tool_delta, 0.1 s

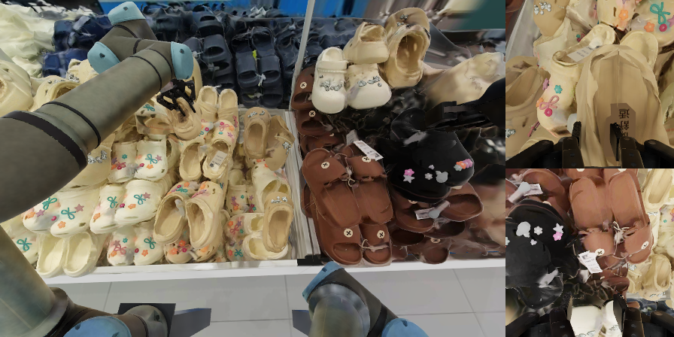R 369 314 296, 1 88 47, -100 0 1, 48. L -232 545 585, 26 96 -5, -91 23 -34, 34. Camera 1688, 0 85 53, 100 0 0

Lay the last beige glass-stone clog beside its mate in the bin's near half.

R500500500500500500499 L526478458500500500466
